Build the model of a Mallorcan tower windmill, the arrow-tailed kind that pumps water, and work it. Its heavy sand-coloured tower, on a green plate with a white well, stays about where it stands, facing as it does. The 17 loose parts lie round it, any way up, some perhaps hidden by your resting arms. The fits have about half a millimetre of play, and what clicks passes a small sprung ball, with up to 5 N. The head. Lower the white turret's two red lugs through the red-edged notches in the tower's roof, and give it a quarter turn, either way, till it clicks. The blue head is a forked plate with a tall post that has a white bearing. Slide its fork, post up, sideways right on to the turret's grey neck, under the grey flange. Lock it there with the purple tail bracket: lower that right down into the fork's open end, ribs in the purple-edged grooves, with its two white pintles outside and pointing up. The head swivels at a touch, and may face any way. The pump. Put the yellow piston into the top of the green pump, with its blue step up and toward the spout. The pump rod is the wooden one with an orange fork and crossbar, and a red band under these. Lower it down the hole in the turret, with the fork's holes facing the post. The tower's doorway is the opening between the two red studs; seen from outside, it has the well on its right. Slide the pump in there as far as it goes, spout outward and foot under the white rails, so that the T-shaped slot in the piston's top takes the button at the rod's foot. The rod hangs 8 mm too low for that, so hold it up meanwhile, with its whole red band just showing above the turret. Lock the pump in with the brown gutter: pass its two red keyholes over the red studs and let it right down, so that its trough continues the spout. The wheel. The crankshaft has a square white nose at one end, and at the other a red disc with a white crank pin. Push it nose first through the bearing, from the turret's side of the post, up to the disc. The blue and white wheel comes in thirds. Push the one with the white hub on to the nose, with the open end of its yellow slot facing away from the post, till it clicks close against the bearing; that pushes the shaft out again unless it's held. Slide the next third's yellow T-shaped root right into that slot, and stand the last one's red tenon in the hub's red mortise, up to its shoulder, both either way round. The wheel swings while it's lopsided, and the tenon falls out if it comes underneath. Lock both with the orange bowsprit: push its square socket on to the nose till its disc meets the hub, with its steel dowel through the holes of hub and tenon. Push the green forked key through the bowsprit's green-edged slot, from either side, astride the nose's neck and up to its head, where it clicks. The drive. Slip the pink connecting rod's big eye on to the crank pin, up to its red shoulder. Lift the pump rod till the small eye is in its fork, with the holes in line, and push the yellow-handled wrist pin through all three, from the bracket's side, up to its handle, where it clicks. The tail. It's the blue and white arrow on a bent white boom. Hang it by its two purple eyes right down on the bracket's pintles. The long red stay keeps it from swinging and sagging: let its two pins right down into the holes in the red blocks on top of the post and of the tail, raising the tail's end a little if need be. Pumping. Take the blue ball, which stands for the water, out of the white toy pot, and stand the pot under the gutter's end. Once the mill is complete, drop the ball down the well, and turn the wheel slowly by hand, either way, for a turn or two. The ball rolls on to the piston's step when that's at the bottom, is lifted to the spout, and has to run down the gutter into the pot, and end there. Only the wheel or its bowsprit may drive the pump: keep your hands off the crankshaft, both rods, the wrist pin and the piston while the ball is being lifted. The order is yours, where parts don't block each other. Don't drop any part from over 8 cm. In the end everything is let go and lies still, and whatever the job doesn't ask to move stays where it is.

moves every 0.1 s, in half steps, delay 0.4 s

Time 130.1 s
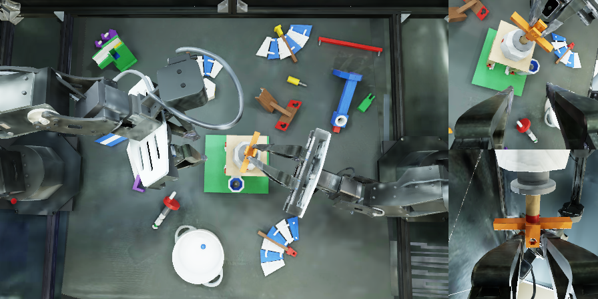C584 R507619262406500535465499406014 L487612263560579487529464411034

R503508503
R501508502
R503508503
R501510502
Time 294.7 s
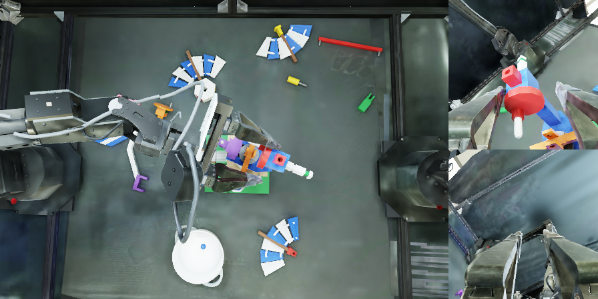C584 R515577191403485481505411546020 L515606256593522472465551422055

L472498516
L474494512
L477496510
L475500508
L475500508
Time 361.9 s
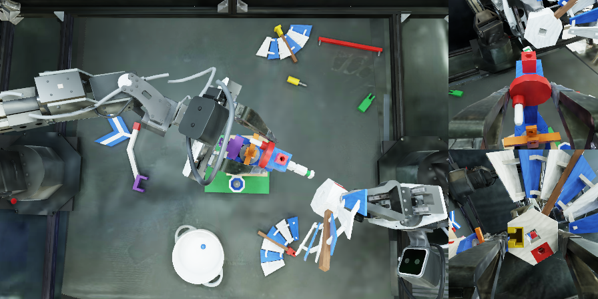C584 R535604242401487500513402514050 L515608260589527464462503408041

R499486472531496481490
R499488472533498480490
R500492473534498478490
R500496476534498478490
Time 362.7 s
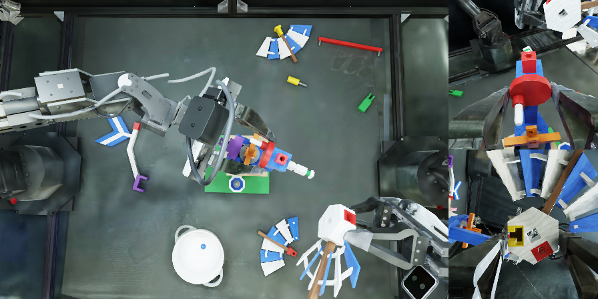C584 R536601234401511499490406468050 L515608260589527464462503408041

R502506496537500478490
R499508498537500478490
R498508501538500480490
R498508504540500479490
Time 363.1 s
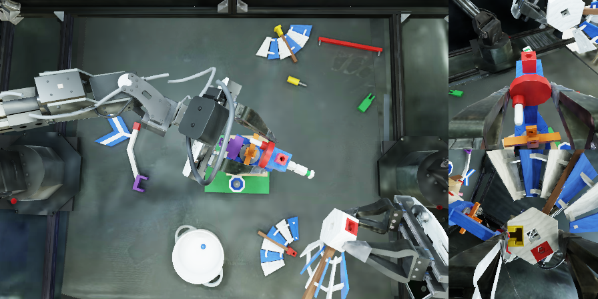C584 R537602232403525504477420444050 L515608260589527464462503408041

R499508508541500480490
R498508510541498480490
R496508511540498481490
R496506511540500481490
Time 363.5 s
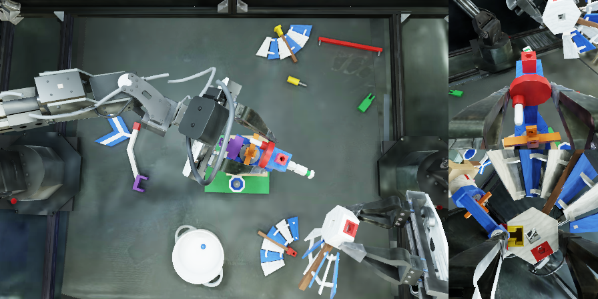C584 R538604234408536512467440427050 L515608260589527464462503408041

R497504508526502488490
R495502510525502489490
R495504507526498488490
R495504507526498488490
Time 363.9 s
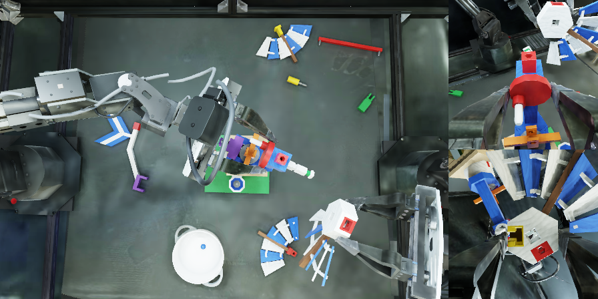C584 R539606237413544521462464415050 L515608260589527464462503408041

R495504507525500489490
R495502510526500490490
R494502508526500490490
R494500505522498492490
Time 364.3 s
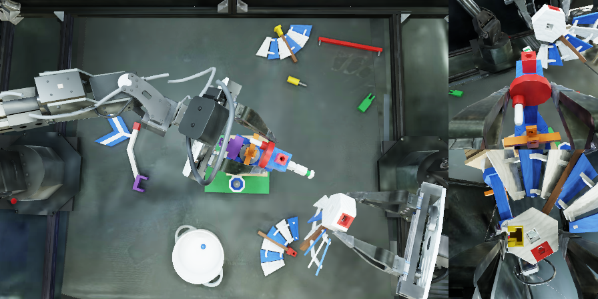C584 R539607238416547527459478411050 L515608260589527464462503408041

R494500505520498493490
R494500505520498493490
R495500507520500493490
R495500507520500493490
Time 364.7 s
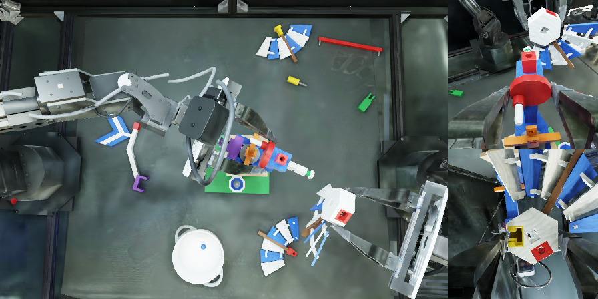C584 R540608241419548534458493410050 L515608260589527464462503408041

R494498505520500493490
R494498502514498495490
R493496501514498495490
R493498504517498496490
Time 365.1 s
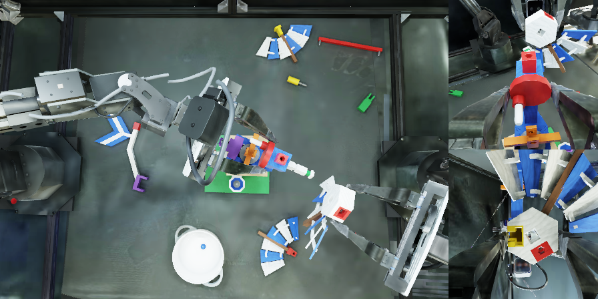C584 R540608242422548539458504410050 L515608260589527464462503408041

R494500505520498493490
R492498507520500493490
R494498505520498493490
R493498504516498497490
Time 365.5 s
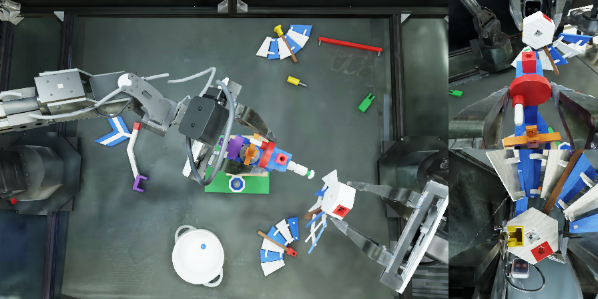C584 R540609243424548543458514410050 L515608260589527464462503408041

R493496501510498499490
R493498498507498499490
R493498498506498500490
R493498498
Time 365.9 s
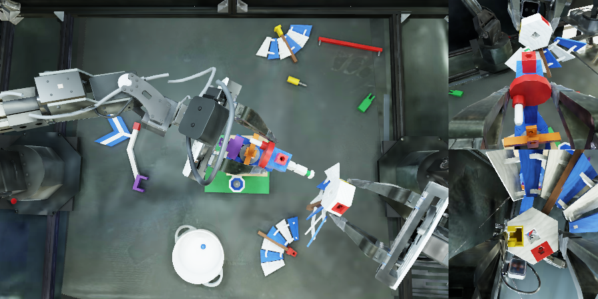C584 R540609245426547547459523412050 L515608260589527464462503408041

R493498498
R496498498
hold
hold
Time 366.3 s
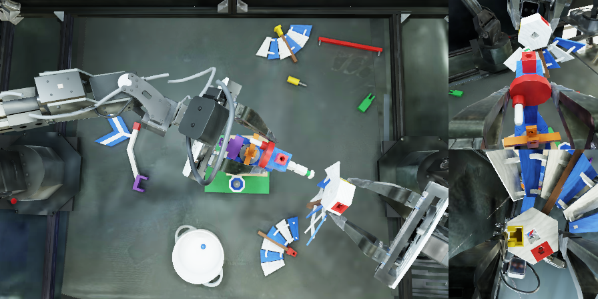C584 R540609245426547548459525412050 L515608260589527464462503408041

hold
hold
R500502506513500494490
R501504513524502487490
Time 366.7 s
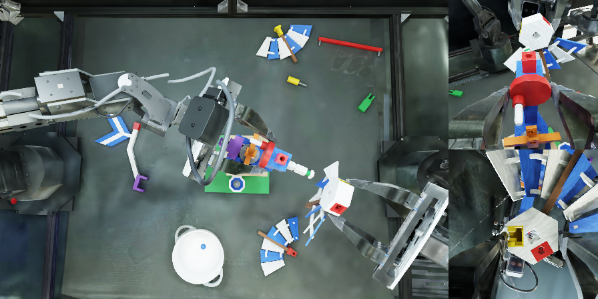C584 R540609245425546548459526412050 L515608260589527464462503408041

R502502514525502489490
R502500514525502489490
R502500514525502489490
R503502513522502489490
R502500511518502493490
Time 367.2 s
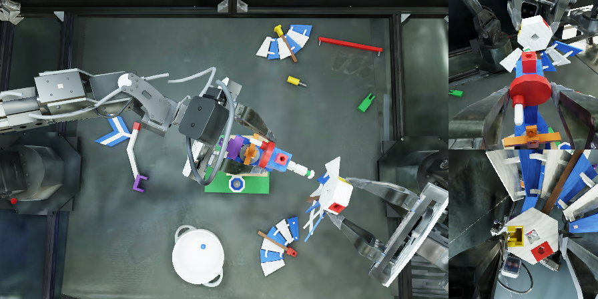C584 R540609246428544553461538416050 L515608260589527464462503408041

R499498508509502498490
R495500507
R494500508
R494498508
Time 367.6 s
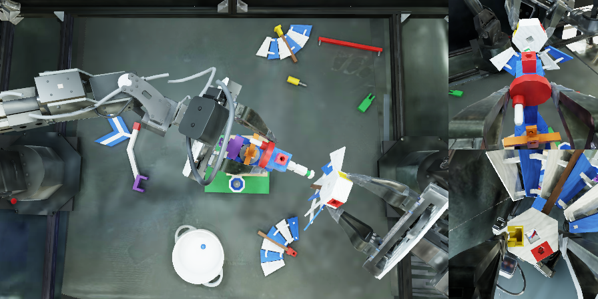C584 R540610248430542559464550421050 L515608260589527464462503408041

R492498507
R493498504
R493498504
R493498504
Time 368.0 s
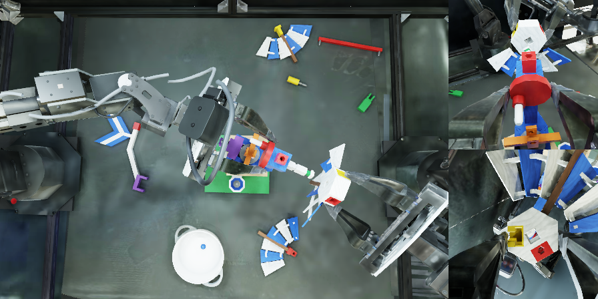C584 R539610249431540560464552423050 L515608260589527464462503408041

R493498504
R491498505
R493496504
R497496503
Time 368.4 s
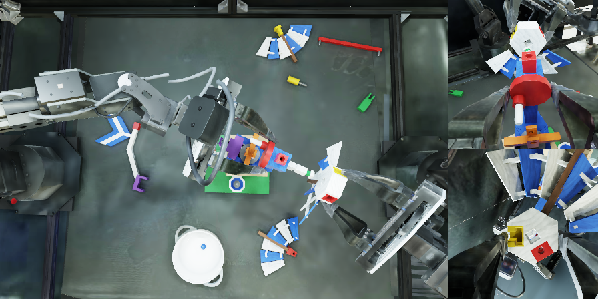C584 R538610249431540560464552423050 L515608260589527464462503408041

hold
hold
hold
hold
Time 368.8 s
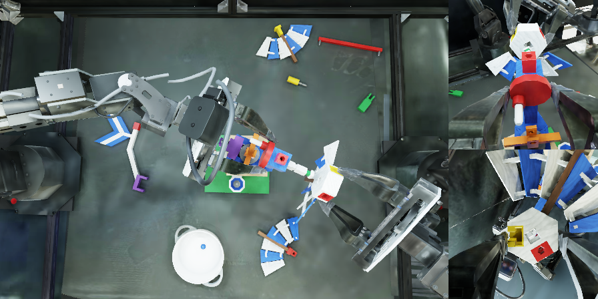C584 R536610250431540560464552423050 L515608260589527464462503408041

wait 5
R497498503
R494498502
R493498504
R493498504500502500490
R494498502
hold
hold
hold
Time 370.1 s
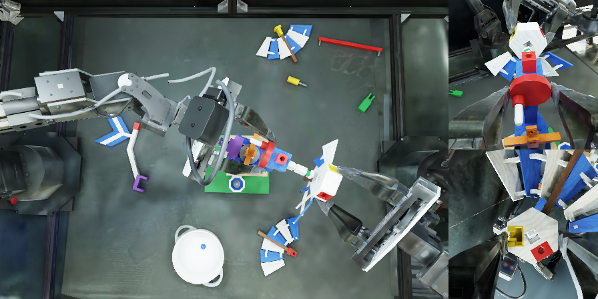C584 R536609250431540560463552423050 L515608260589527464462503408041

hold
R496502501
R494500502501498502490
R496502501
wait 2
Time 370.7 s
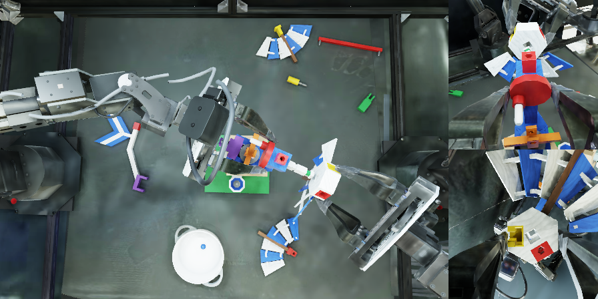C584 R535609250432540561463552423050 L515608260589527464462503408041

R501504502
R501504502
R503504503
R503504503
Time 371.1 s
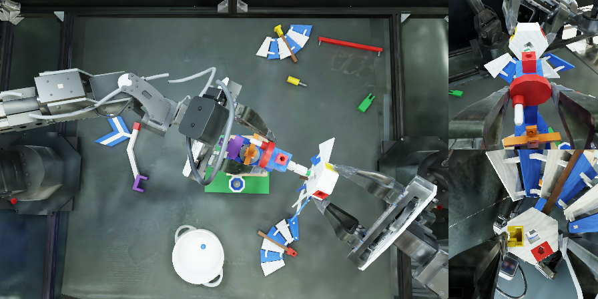C584 R534608251431540560463552423050 L515608260589527464462503408041

hold
hold
hold
hold
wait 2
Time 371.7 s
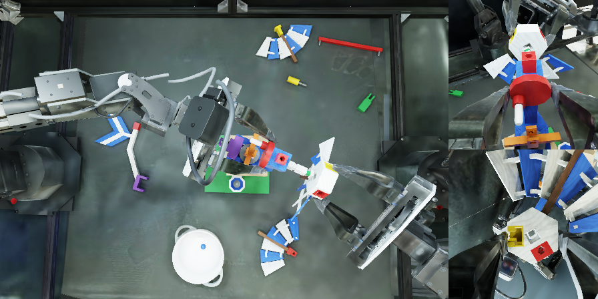C584 R534609251431540560463553423050 L515608260589527464462503408041

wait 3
R497500500
R494500502
R494500502
R494500502
R491500502
R492498499
R492498499
R490498501
R490500501
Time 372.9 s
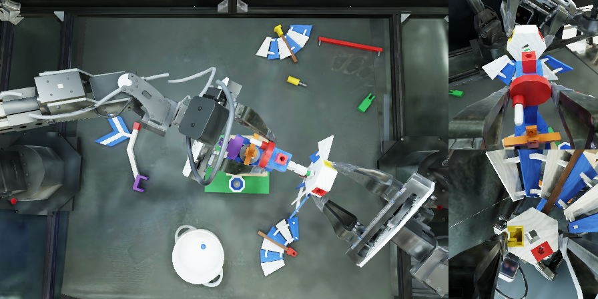C584 R534609252431540560463552423050 L515608260589527464462503408041

R493498501
R494498500
R494498500
R496498501
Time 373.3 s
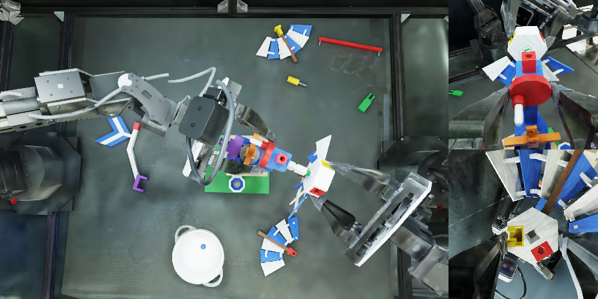C584 R533609252430540560464553423050 L515608260589527464462503408041

R496498498
hold
hold
hold
hold
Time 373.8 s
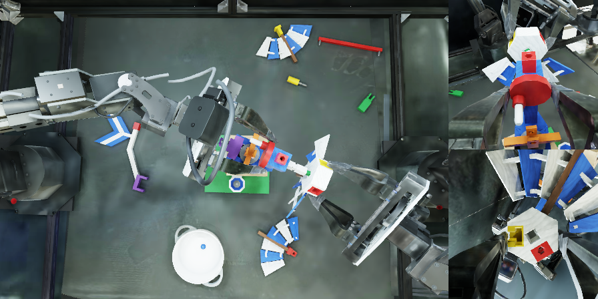C584 R532609252431539560464553423050 L515608260589527464462503408041

hold
R493500504
R487498506
R484498506
R484498506
R484498506
R482496507
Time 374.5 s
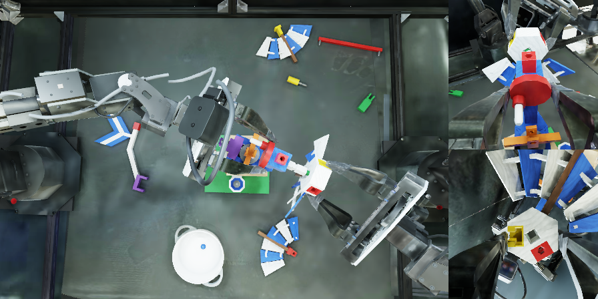C584 R531609252431540560463553423050 L515608260589527464462503408041

R486496505
R487498503501500502490
R488496505
R488496505
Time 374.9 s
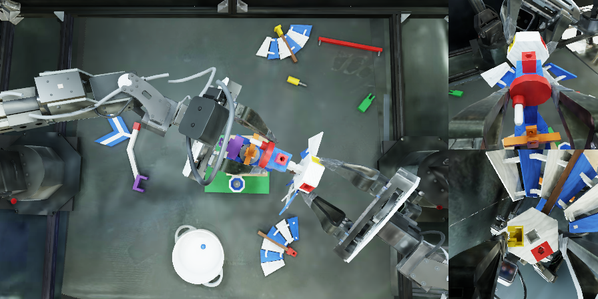C584 R529609254431540560463553423050 L515608260589527464462503408041

R490496504
R490496504
R491496502
R490494504
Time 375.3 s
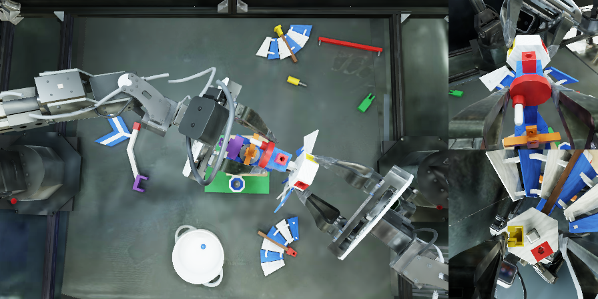C584 R527609254431540561463553424050 L515608260589527464462503408041

R491494505
R493494504501500504490
R490494504
R491494502
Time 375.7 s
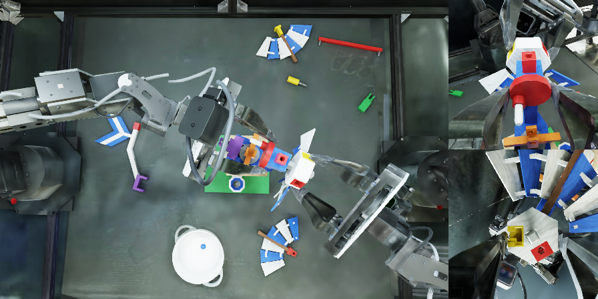C584 R526609255431540561463553424050 L515608260589527464462503408041

R491492505
R490486506501500504490
R491488505
R494488502
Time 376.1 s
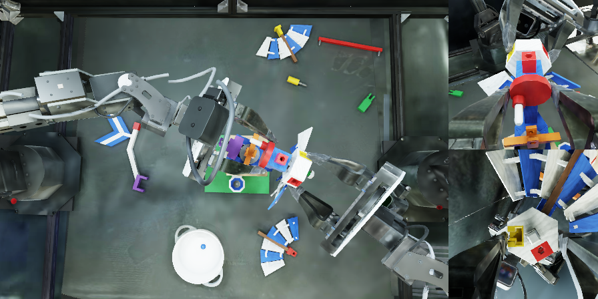C584 R524608255431539561463553424050 L515608260589527464462503408041

R495488504
R495488504
R494488502
R494488502
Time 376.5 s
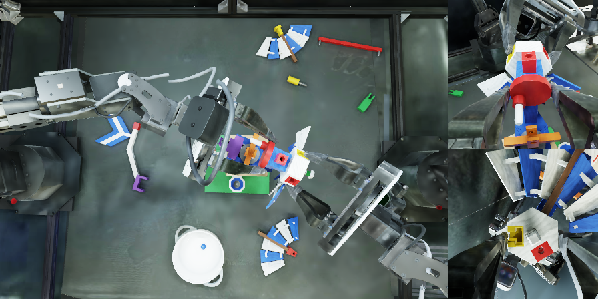C584 R524608256431539561463553424050 L515608260589527464462503408041

R494488502
R495488504
R495488504
R495488504
R494488502
R494488502
R494488502
R494488502
R494488502
R495488504
R494488502
R495488504
R495490504
R495488504
R495488504
R495488504
R498494501
R500498500500500500490 L500500500
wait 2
R499498498500500500514
R498498501500500500511
R498498501501500502510
hold
R502504499
R503504497
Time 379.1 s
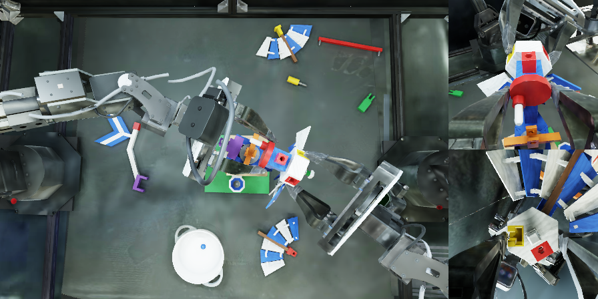C584 R524608256431539561463553424054 L515608260589527464462503408041

R503504497
R508502493
R512498489
R515496487
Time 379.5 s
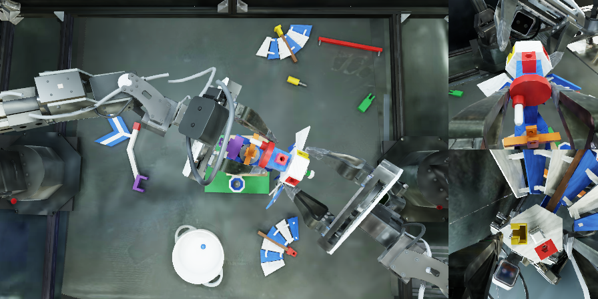C584 R523607256431538562462554425060 L515608260589527464462503408041

R516496488
R512494492
R512494492
R512494492
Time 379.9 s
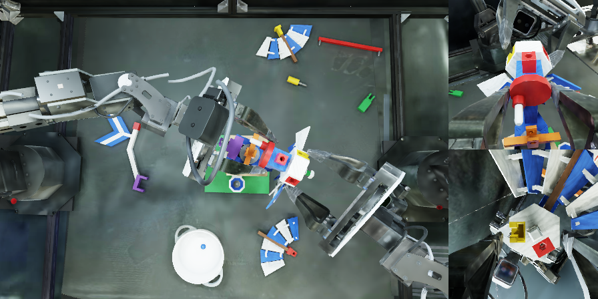C584 R525607255431538562462554425060 L515608260589527464462503408041

R513494494
R512494492
R510492494
R509494495
